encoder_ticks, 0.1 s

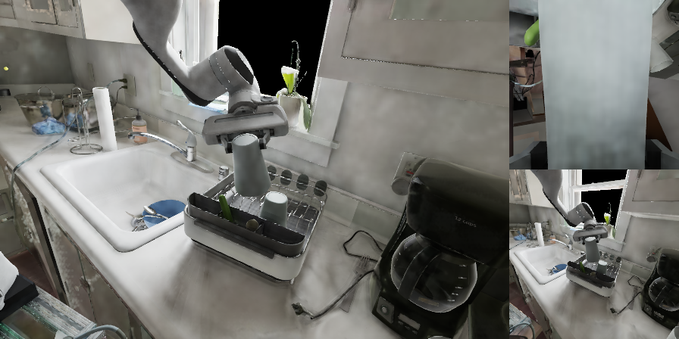R joints -50 25 26 -103 -59 72 21, 368 -395 306, -82 -44 -37, 37 -89 25, 61. Camera -109 -597 496, 85 31 -43, 39 -91 12
1479,2327,2339,873,1378,2869,2287,61

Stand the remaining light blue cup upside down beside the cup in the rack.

1545,2394,2343,905,1293,2808,2154,57
